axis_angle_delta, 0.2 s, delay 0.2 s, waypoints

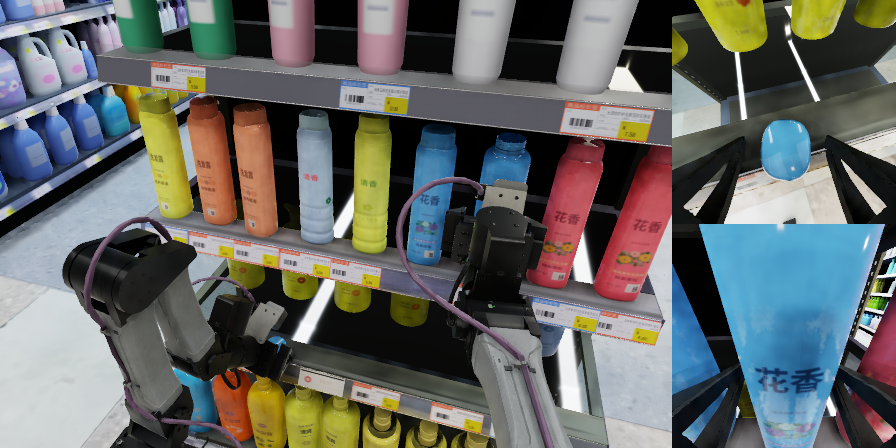R 338 -197 372, 100 -1 -1, -1 -100 0, 84. L 284 175 14, 74 -20 -64, -25 -97 1, 82. Camera -325 -160 765, 80 26 -55, 31 -95 0

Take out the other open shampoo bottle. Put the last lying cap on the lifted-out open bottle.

right position: 0.0 0.0 0.2; rotation: -0.83 -0.56 -0.04 0.3; gripper: 8.5
left position: 0.2 0.0 0.1; rotation: 0.10 -0.94 0.32 0.1; gripper: 8.3
